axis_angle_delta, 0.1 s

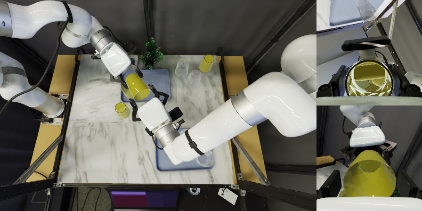R -25 16 297, 84 53 2, 50 -80 33, 87. L 26 43 288, -70 -63 -34, 48 -76 44, 65. Camera -282 -56 872, 33 0 -94, 1 -100 0

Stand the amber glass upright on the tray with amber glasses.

right position: 0.6 0.4 0.0; rotation: 0.45 -0.89 0.00 0.5; gripper: 7.9
left position: 0.0 0.0 0.0; rotation: -0.45 -0.80 0.41 0.1; gripper: 4.6
